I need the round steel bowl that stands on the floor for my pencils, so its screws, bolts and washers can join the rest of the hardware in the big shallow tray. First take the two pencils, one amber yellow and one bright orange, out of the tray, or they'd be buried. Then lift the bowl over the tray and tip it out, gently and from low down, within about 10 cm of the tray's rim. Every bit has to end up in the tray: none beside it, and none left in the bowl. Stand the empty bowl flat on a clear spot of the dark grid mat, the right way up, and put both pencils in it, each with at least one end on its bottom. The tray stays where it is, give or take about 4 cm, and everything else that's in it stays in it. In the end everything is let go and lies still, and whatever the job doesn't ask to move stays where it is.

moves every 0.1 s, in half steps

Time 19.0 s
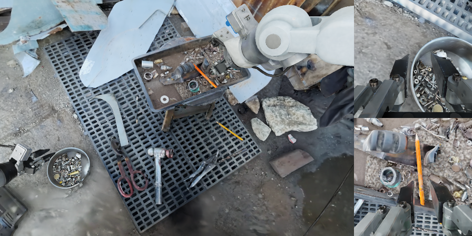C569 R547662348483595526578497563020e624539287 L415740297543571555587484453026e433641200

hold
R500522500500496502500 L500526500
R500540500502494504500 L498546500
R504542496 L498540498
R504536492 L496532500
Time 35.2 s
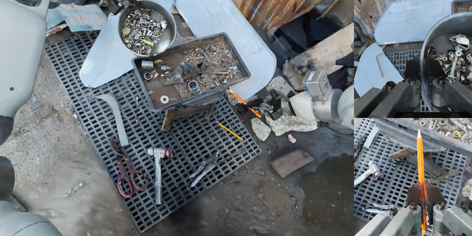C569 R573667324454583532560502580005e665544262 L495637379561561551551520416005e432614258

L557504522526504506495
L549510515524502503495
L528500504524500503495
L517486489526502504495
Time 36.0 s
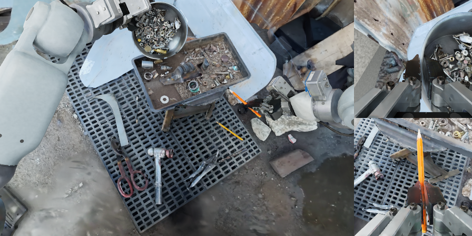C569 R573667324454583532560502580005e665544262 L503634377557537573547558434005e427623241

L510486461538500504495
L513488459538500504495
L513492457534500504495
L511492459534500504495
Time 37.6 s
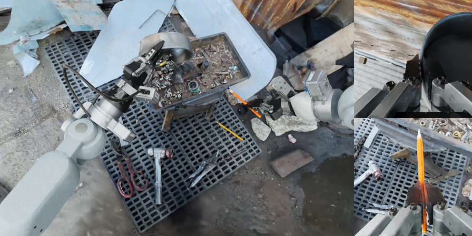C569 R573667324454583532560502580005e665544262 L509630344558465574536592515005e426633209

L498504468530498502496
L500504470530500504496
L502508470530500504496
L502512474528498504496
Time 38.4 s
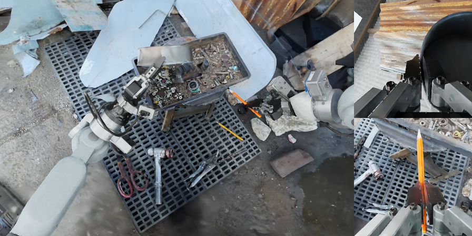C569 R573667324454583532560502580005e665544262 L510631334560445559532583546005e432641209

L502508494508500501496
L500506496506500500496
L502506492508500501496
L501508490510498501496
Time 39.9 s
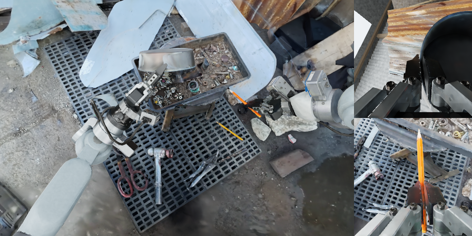C569 R573667324454583532560502580005e665544262 L512632330560441555531580552005e434643208

L544476441489504491496
L544476439485506487496
L546482437479508485496
L544486439473508482496
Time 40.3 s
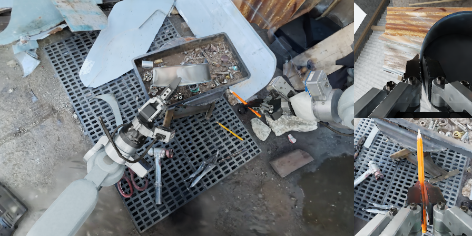C569 R573667324454583532560502580005e665544262 L520628319556443561540582540005e432639199

L546494437469508480496
L548502437467508478496
L542526444465508480496e507492446
L535542454463506482496e511496451
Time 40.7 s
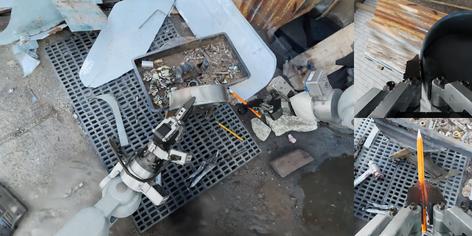C569 R573667324454583532560502580005e665544262 L528632308551452571553583517005e431637189

L520558475463504482496
L513564487465504482496
L504570498465504484496
L500574502463504484496
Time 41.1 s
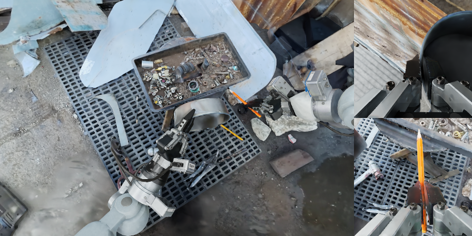C569 R573667324454583532560502580005e665544262 L530645306547465581564577495005e433637184

L498574504463502486496
L500574504463502488496
L502574504463500488496e511504483
L502572504465500488496e515508481
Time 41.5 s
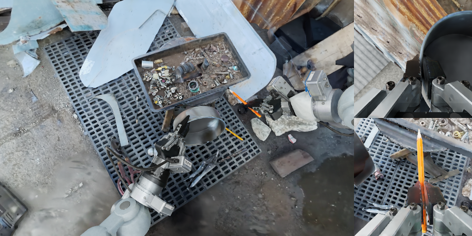C569 R573667324454583532560502580005e665544262 L530661307545484588571566475005e434637182

L500570504465498488496
L498570508465496488496
L502570506465496488496
L504570506465496490496
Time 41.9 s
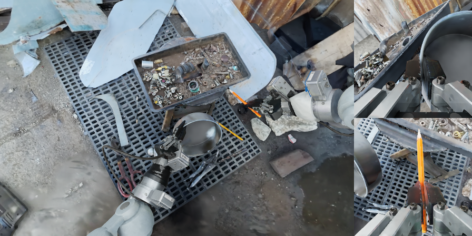C569 R573667324454583532560502580005e665544262 L529676309542505591577550462005e437639181

L504568506465496490496
L504566506465494488496
L503566508465492488496e531526492
L503566510467492490496e535530492
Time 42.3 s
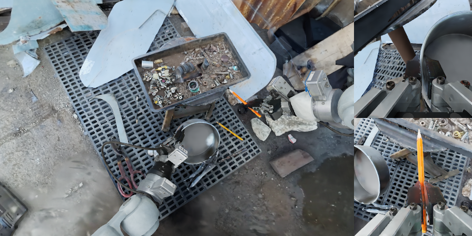C569 R573667324454583532560502580005e665544262 L530689310539524589582534455005e440642180

L503566512467490490496
L503566514467490490496
R494528498 L505564518467488488496
R490554497 L503564520467488488496
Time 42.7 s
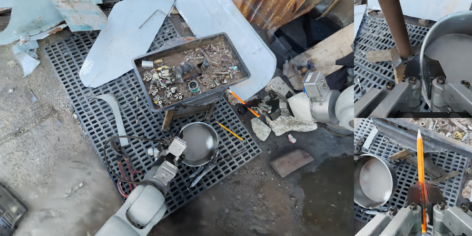C569 R573670324454583532560502580005e664546264 L531705312535546582589513455005e449650182

R489574491 L504562524467486488496
R486576493 L504562528469484490496e559544524
R485578491e491562544 L508560533469484488496
R487578491e494568540 L508562535469484488496
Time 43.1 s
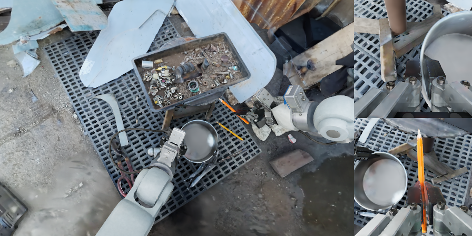C569 R570684323454583532560502580005e660555273 L533719317530563572593495465005e460659187

R484576493 L504560538475484490496
R482576493 L504562536479486491496
R482576493 L504566528484490493496
R482576493 L502568524488492495496e511512543
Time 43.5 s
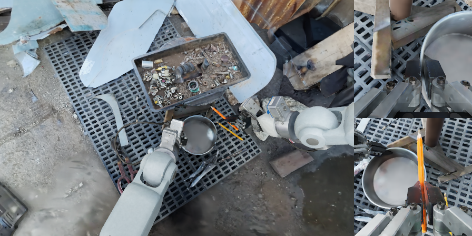C569 R566698322454583532560502580005e656566281 L534731324528570565596485475005e469664195

R482574495e484570527 L503572516494496498496e497504540
R482566495e489566519 L501564512
R488548495 L500550500
R486538497 L502536500
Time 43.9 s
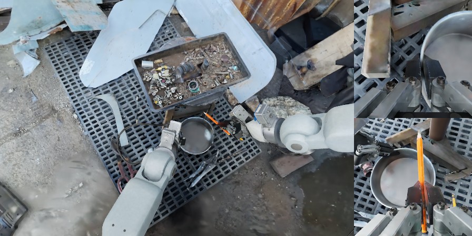C569 R563709321454583532560502580005e653576285 L534742326528571565596485476005e469665201

R488534499 L504528502
R490532497 L504524500e489498519
R494520498 L502514500e483496517
R494518498 L500512500
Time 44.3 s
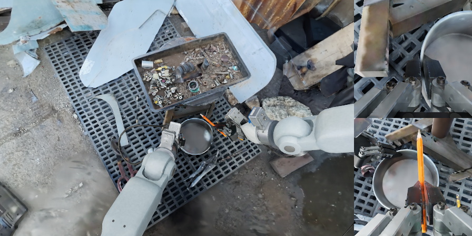C569 R561714321454583532560502580005e650580287 L535746326528571564596484476005e468665203

R492516499 L500512500
R494518500 L502512498
R494514500e500518500 L504510500
R496514500e502518500 L504508500
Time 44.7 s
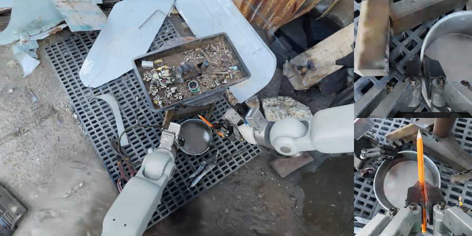C569 R560716321454583532559502580005e649582288 L534748326528571564596485476005e469665204

R496514498 L502508500e489498511
R496516500 L502508500e489496513
R496512498 L500506500
R498506500
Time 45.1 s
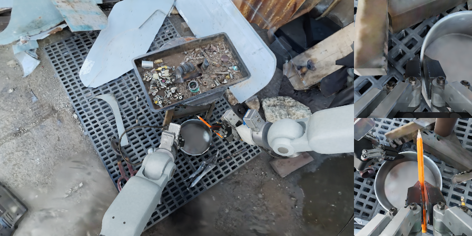C569 R559718321454583532560502580005e649585288 L535750326528571564596485476005e467665206

hold
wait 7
L500500500500500500522
L500498500500500500522
L498474498500500500517
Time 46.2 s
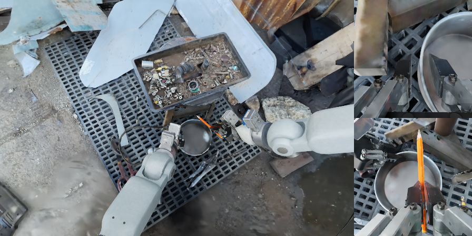C569 R559718321454583532560502580005e648585288 L535749326528571564596484476023e467664205

L494448496500500500505
R494524498 L483436489
R488550497 L473436482500500500500
R484566493 L458456469498500502500
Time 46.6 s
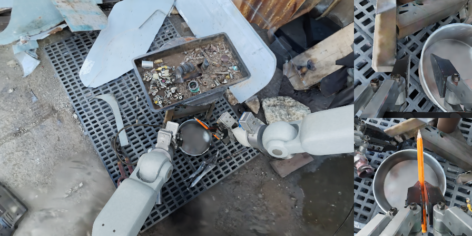C569 R557723321454583532560502580005e646589289 L531740324528572564596484476025e462662201

R482570497 L450470465e441468474
R476568498e478568501 L443492456496500502500e438462474
R474562500e480566497 L443500456
R486536501 L468502472
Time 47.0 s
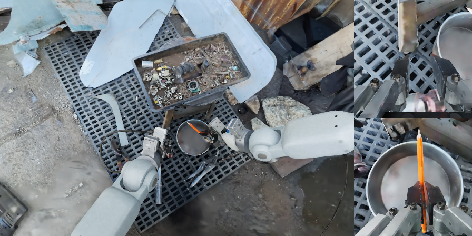C569 R552737320454583532560503580005e640602290 L520736316527573563596485476025e451655196

R492536501 L477498483
R498542504 L483492485
R496544498 L479494487498500502500e470478500
R500528500 L489496489e473482508
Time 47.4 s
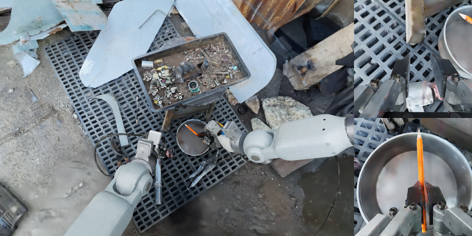C569 R551744320454583532560502580005e637608290 L516736313527574562596485476025e447652194

R498522500 L496496498
R498520500
R498520498e501522492
R500518500e502520492
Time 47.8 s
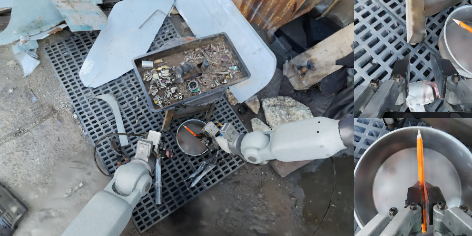C569 R551748320454583532560502580005e636611289 L516735312527574562596485476025e445651195

R502516500 Le487492511
R504512500 Le485490515
R498510498
R498512498
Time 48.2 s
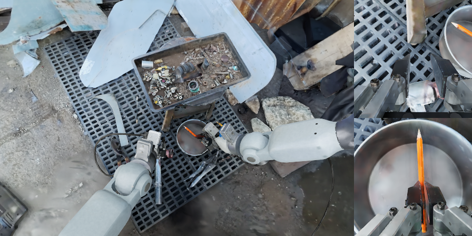C569 R551750321454583532560502580005e636613289 L516735313527574562596485476025e444650196

R498510498
R500506500
hold
hold
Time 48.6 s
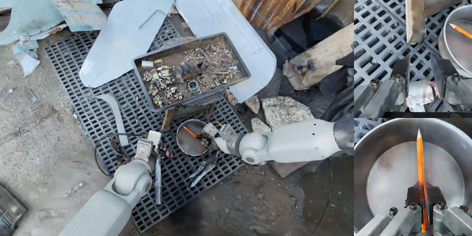C569 R551752321454583532560502580005e635614288 L516735312527574562596485476025e443650196

hold
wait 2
R500498500500500500515
R500498500500500500515
R504468500500500500512
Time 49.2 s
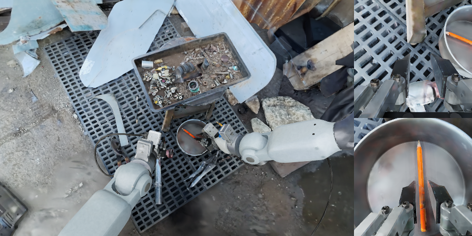C569 R551751320454583531560503580018e636613289 L516735312527574562596485476025e443650197

R508438502498500498500
R529422516495500490500
R545420521491498483500e544422503
R559446526491498483500e540440495
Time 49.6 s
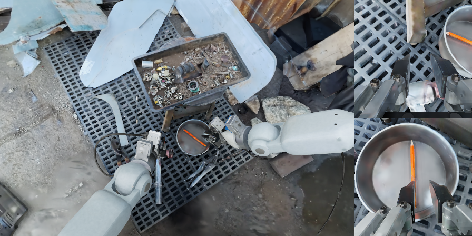C569 R558739321462589526559502581019e642602289 L516735312527574562596485476025e443650197

R560470530491500485500
R568490526491500483500
R574498531491498483500
R578500531491500481500
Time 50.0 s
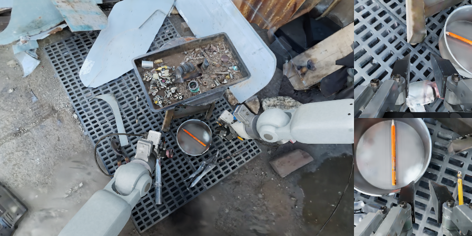C569 R571738324471594517558503581019e645595289 L516735312527574562596485476025e443650197

R580498533493500482500e514484495
R572494529491500483500e514486493
R564490526493502486500
R543488523497500490500
